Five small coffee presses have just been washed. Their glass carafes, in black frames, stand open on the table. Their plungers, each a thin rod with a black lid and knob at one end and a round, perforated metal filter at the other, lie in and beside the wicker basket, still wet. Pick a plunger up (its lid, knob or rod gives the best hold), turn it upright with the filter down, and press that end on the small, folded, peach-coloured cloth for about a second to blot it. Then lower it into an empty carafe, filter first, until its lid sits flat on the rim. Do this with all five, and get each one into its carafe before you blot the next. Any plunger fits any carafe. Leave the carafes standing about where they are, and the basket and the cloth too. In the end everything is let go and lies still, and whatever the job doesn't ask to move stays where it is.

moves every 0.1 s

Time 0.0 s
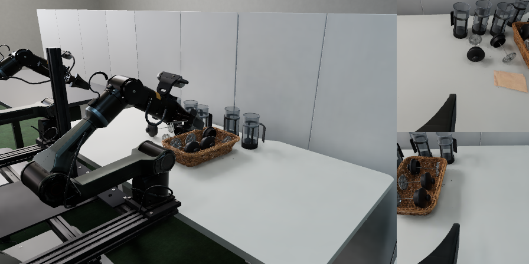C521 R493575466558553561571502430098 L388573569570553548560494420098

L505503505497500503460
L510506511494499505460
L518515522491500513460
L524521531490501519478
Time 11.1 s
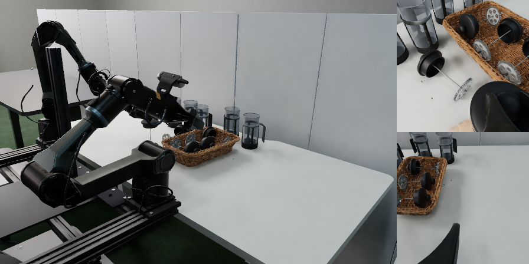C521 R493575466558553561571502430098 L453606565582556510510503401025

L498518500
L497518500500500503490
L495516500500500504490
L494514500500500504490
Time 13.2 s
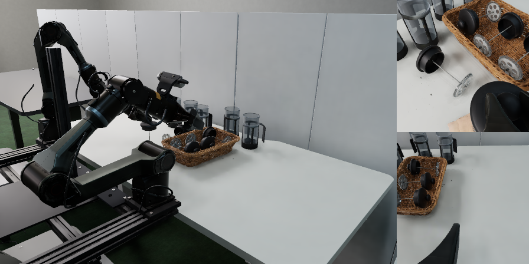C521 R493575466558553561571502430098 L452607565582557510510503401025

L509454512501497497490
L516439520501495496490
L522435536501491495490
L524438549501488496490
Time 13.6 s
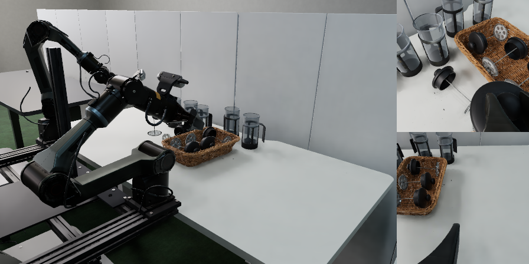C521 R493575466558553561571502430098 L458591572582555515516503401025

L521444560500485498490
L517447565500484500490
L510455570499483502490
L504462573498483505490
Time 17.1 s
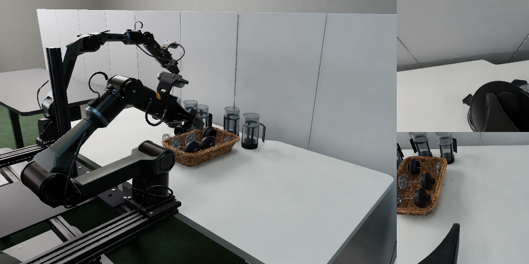C521 R493575466558553561571502430098 L474574646555571544561503421025

L509521509
L508521507
L507520506501500500490
L504518504503500498490
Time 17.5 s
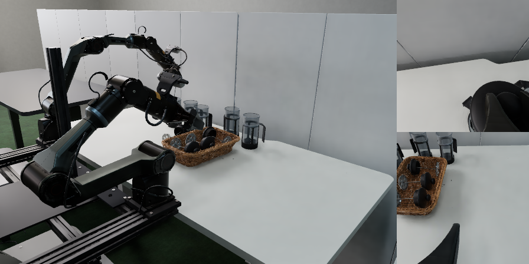C521 R493575466558553561571502430098 L476579648554571544561503421025

L501517501503500498490
L499519499504500497490
L497516498504500496490
L496515497506500494490
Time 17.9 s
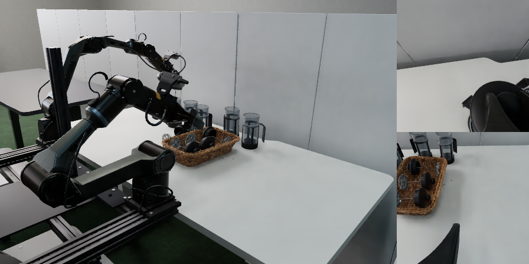C521 R493575466558553561571502430098 L475585647556569546561503421025

L495516496507500493490
L495520496507500492490
L494522496508500492490
L495524496507500493490
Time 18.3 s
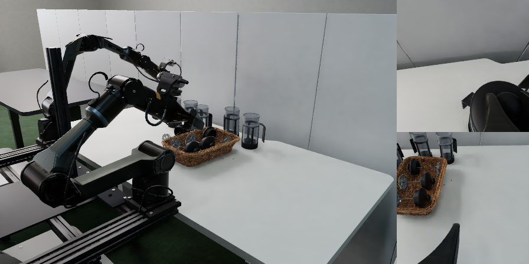C521 R493575466558553561571502430098 L473592645561562550561503421025

L496524496506500494490
L498523498504500496490
L500524500503500498490
L500522501
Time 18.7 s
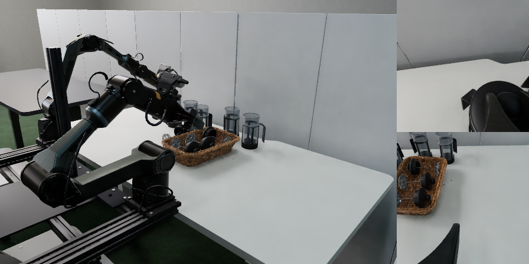C521 R493575466558553561571502430098 L472599645564555553561504421025

L500520500
L499514499
L499510499
L500508499
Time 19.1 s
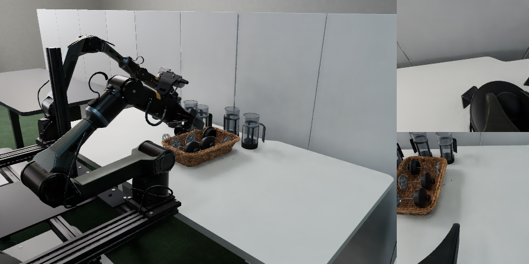C521 R493575466558553561571502430098 L472601645564555553561505421025

L500508498
L499508499
L500508499
L500507499
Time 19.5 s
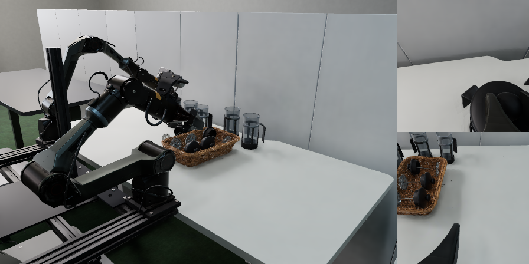C521 R493575466558553561571502430098 L472602645564555553561505421025

L500504498
L500502499
hold
hold
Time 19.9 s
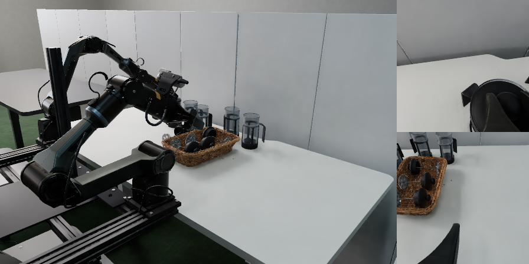C521 R493575466558553561571502430098 L472603645564555553561505421025

L500500500500500500518
L500500500500500500518
L496490497500500500514
L492481494
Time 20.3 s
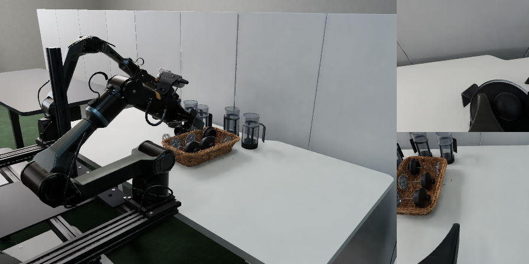C521 R493575466558553561571502430098 L472603645564555553561505421042

L494478483495500501500
L497478474490501502500
L508496457480501504500
L518512442472502506500
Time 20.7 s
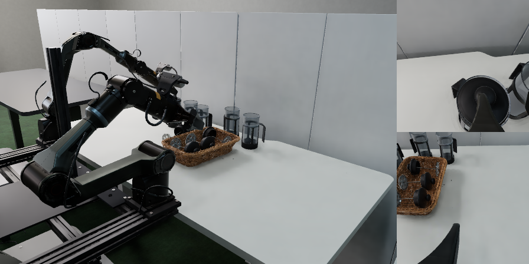C521 R493575466558553561571502430098 L471596639564560549561499421042

L521526431466500510480
L518533425463498513480
L509541424464495519490
L501546424466493523500
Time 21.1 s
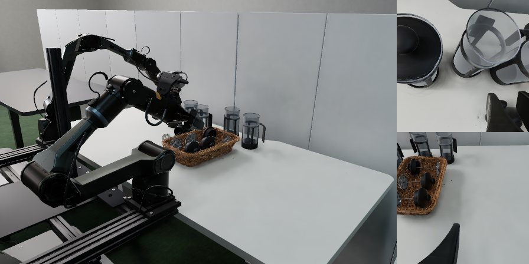C521 R493575466558553561571502430098 L478606613552583521566476428023

L493544432471492525500
L487540440476492525500
L485531454483494522500
L485523464487495519500
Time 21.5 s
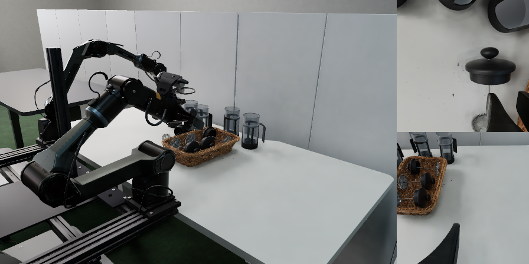C521 R493575466558553561571502430098 L476617596531595502576476440023

L488515476492496514500
L491509484495497510500
L493504491498499506500
L495502495499500504500
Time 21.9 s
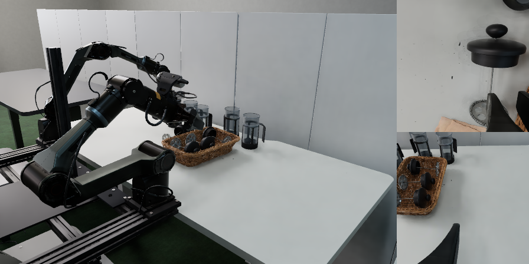C521 R493575466558553561571502430098 L473621590521598497581481445023

L496501496499501503500
L496501496499501503500
L496501497499501503500
L496501497500501503500
L497501497
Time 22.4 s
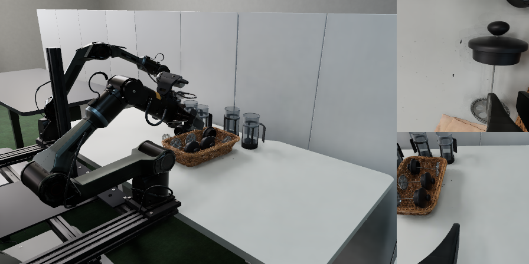C521 R493575466558553561571502430098 L473621590520598497581482444023

L498501498
hold
hold
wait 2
L502509500
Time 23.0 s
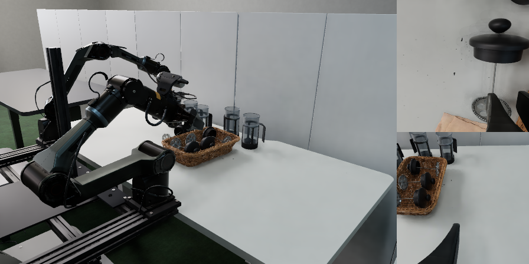C521 R493575466558553561571502430098 L472621589518598497581483444023

L505518499
L507528499
L510533499
L509529500
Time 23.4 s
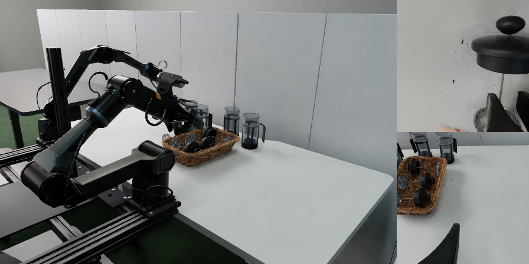C521 R493575466558553561571502430098 L474630589517598496581484444023

L507524500
L505516500
L504511499
L502506499
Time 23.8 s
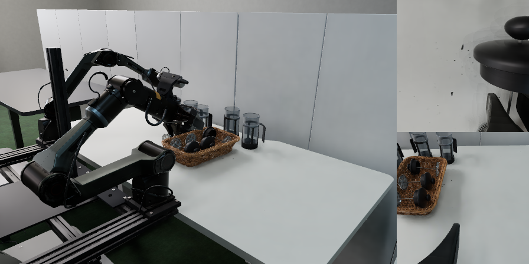C521 R493575466558553561571502430098 L475635589517598497581484444023

L502503499
L501502500
L501502499
L501502499
L501502500
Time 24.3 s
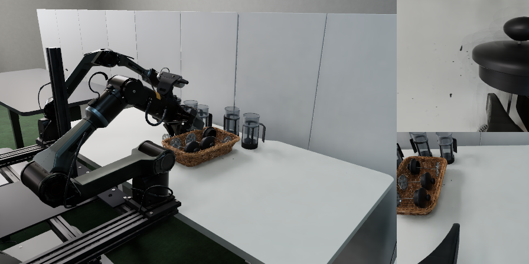C521 R493575466558553561571502430098 L475636589518598497581484444023

L500502500499499499478
L500501499499499500478
L500501499499499500492
hold
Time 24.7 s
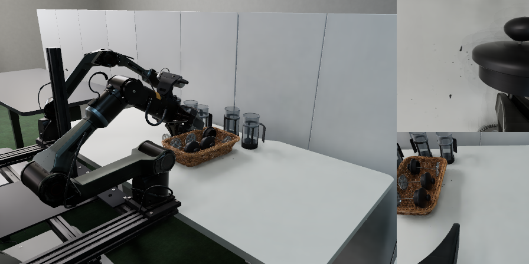C521 R493575466558553561571502430098 L475636589518598497581483444003

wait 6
L499489501
L500479501
L498459504500493499498
L498440509501485497498
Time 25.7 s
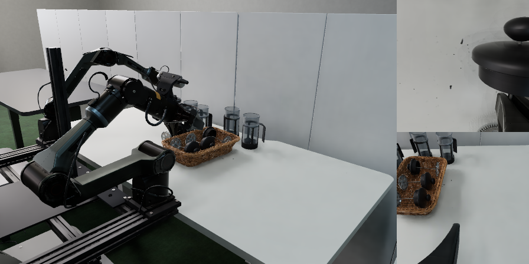C521 R493575466558553561571502430098 L474631588517598496584483448003

L496436517502470494498
L493442524502459493498
L488466528501449495498
L483487530499445498498
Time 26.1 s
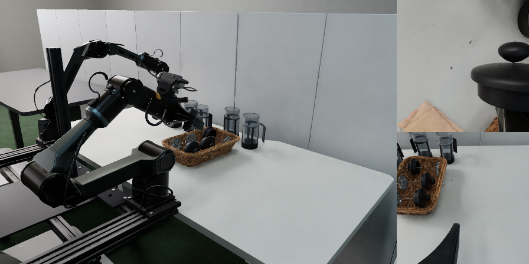C521 R493575466558553561571502430098 L473617594522597506597479490002

L482513529498446501498
L484528527498449502498
L488536521499462502498
L492538516500473502498
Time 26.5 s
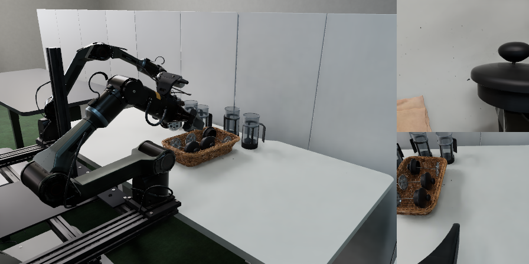C521 R493575466558553561571502430098 L467626600512598512589484542002

L496530512501486501498
L499522509502493500498
L500513507503498499498
L500509506503499499498
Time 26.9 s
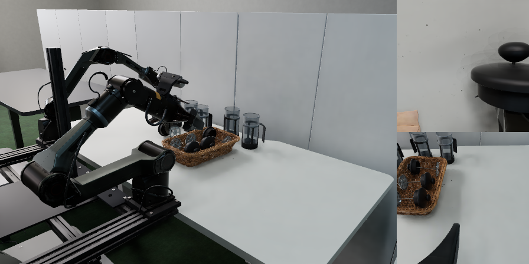C521 R493575466558553561571502430098 L466635601510599513585485551002

L500506506
L500505505
L499505504
L499505504
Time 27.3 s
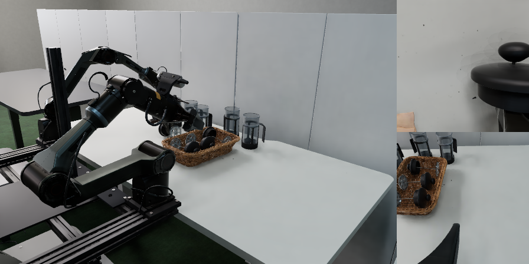C521 R493575466558553561571502430098 L467635602511598514584483551002

L499505504
L498505503
L498505503
L498505503
L498505503
L498504502
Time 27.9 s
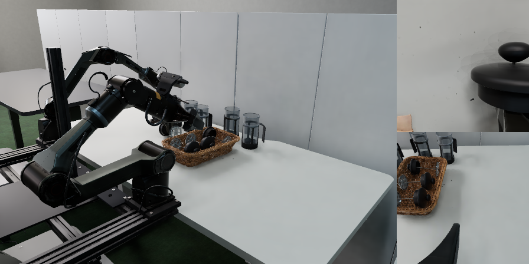C521 R493575466558553561571502430098 L467635602512598515584482551003

L498504501
L497504501
L497504501500501501540
L498504501500500501540
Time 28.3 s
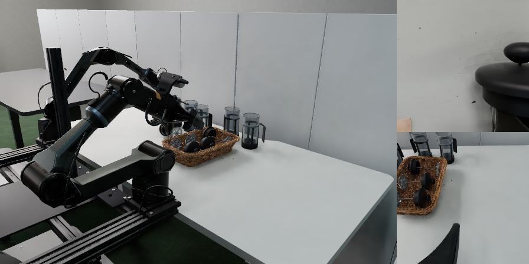C521 R493575466558553561571502430098 L466637602511598515585483550023

L498501501500500501528
L501493502500500499509
L502491502
L503492501
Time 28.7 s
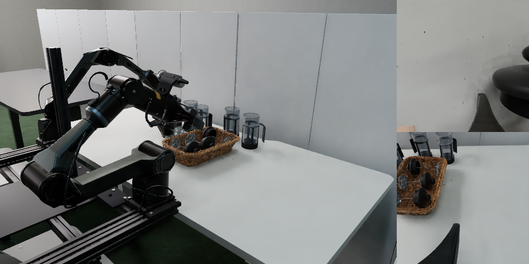C521 R493575466558553561571502430098 L466638603510598515585484550042

L503493500
L503495500
L501485498
L500475496
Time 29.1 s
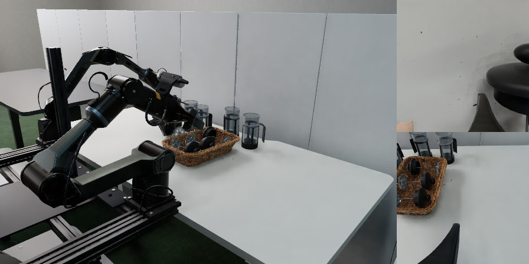C521 R493575466558553561571502430098 L466635603511598516585482550042

L490456496495502497500
L480443497490505495500
L472443500484510489500
L466451502480513485500
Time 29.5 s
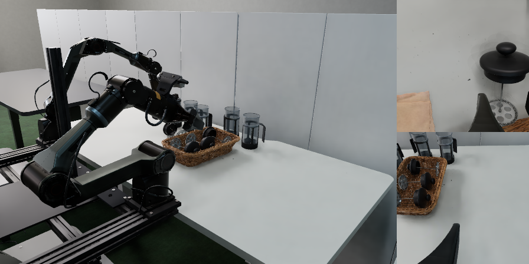C521 R493575466558553561571502430098 L461616604522598504586479547042

L471474503478515481500
L478491504478515479500
L488510509480512478500
L493521513482509478500
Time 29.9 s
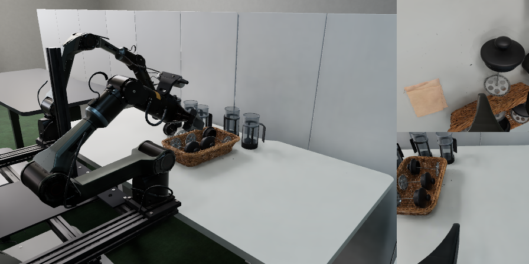C521 R493575466558553561571502430098 L454611608541589481586470541042

L496527513486505481500
L497528511489502485500
L499520507492501490500
L500514503494501493500
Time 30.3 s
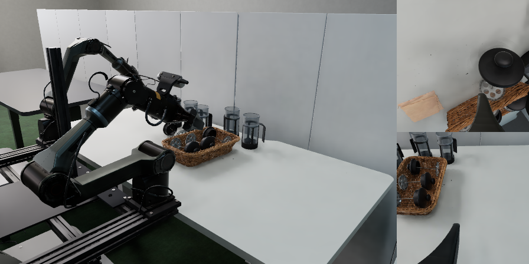C521 R493575466558553561571502430098 L453619614556577470580459543042

L500508499496501496500
L501505497497500498500
L500504496
L500504495
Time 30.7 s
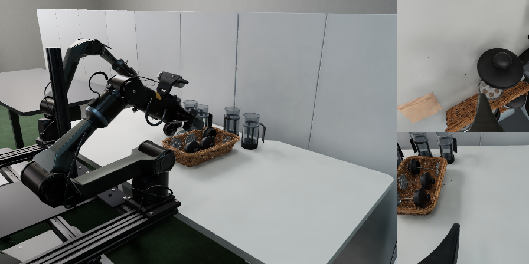C521 R493575466558553561571502430098 L453619614558575469579457543042

L500505495
L500505496
L500504496
L499503497
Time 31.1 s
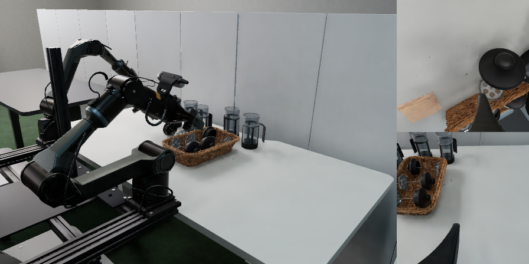C521 R493575466558553561571502430098 L453620614558575468579458544042

L500501498
L500501498
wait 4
L507500497501499498500
L514500494503498495500
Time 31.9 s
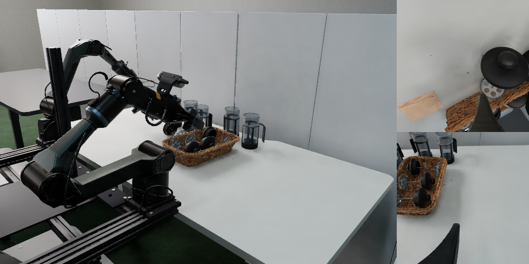C521 R493575466558553561571502430098 L453621613559574467578458545042

L517500494504497494500
L519500494505496494500
L515498497505496496500
L511497500505497497500
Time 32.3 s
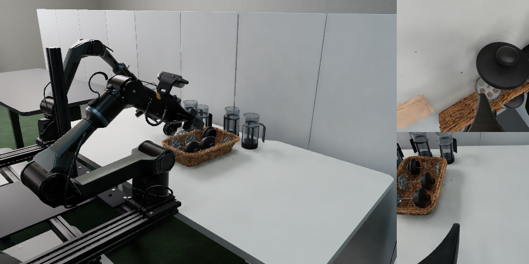C521 R493575466558553561571502430098 L458622610563571470575453547042

L507496502504498498500
L504495503503499499500
L503496503
L502496503
L502495502
L502495503
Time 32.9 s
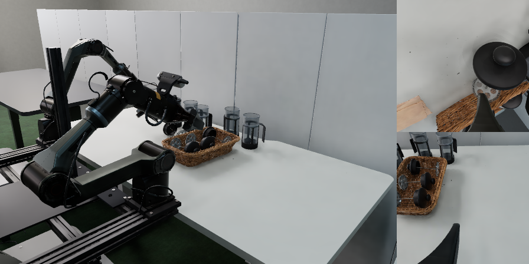C521 R493575466558553561571502430098 L459622610564571472574452547042

L502496502
L501498502
hold
hold
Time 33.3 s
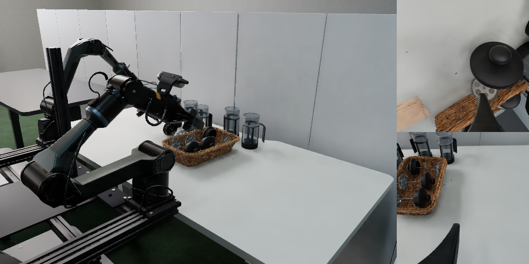C521 R493575466558553561571502430098 L459621610565571473574451547042

hold
L504507504
L508515508
L512525511
L513533512
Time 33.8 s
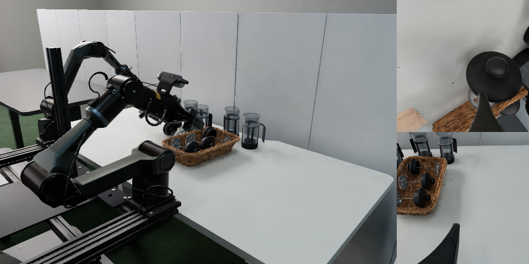C521 R493575466558553561571502430098 L462625613565572474574450546042

L512530510
L510525508
L507517505
L505512503
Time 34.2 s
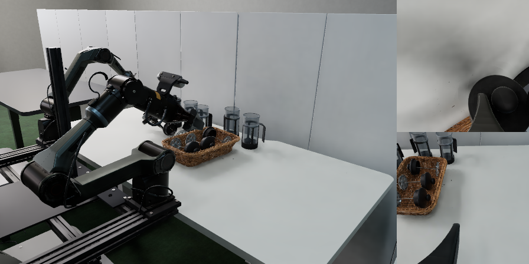C521 R493575466558553561571502430098 L464633615564572474574451546042

L503508501
L502505500
L502504500
L501504499
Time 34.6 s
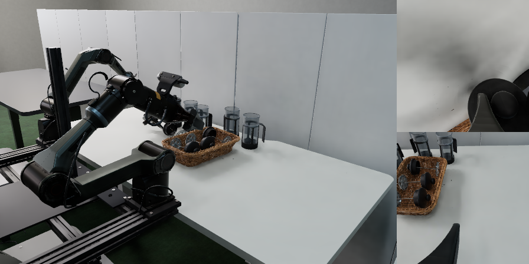C521 R493575466558553561571502430098 L465633616564572474574451546042

L501504499
L501504499
L500503499500500499460
L500502500500500499460
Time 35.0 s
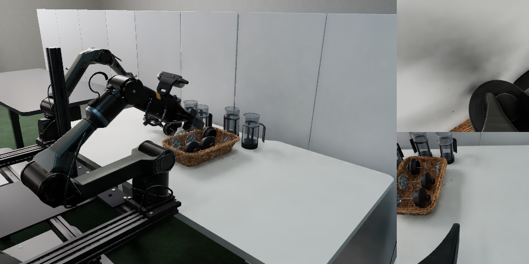C521 R493575466558553561571502430098 L465634616565571474573450546026

L500501500500500500474
L499501499500499500476
L499501499500499500476
L499501499500500500476
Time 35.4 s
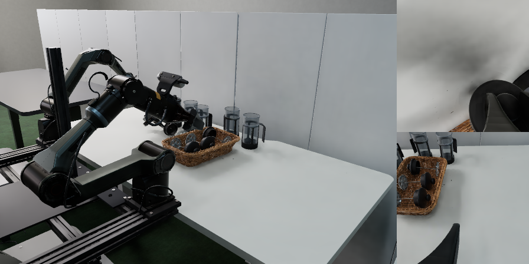C521 R493575466558553561571502430098 L465634616566571474573450546025

hold
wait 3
L499490499
L498478498501501501490
L497457489510506502490
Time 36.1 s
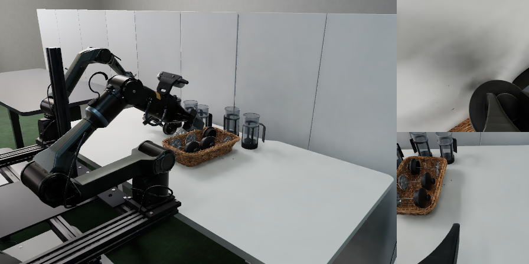C521 R493575466558553561571502430098 L465633615565572474574450546025

L497439481518511502490
L495431469533519501490
L492432462543524501490
L488443460550528499490
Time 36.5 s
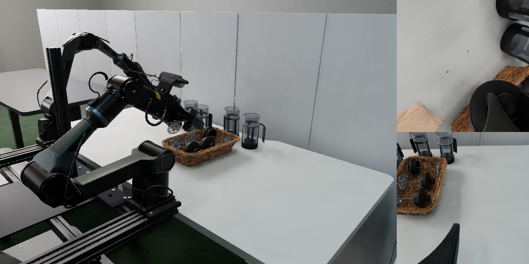C521 R493575466558553561571502430098 L462610604559580488581442507025

L486451461552530498490
L486463463552533497490
L488470463552534496490
L491479460550537495490
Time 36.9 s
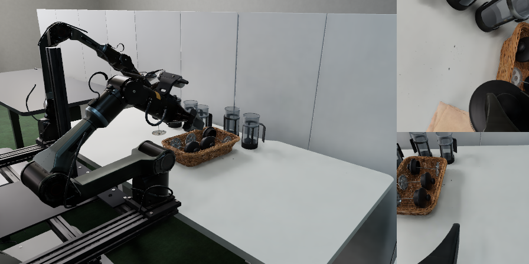C521 R493575466558553561571502430098 L457600588560579509569454445025

L494484457548539494490
L496489455542539493490
L499492454537538492490
L501498461528531492490
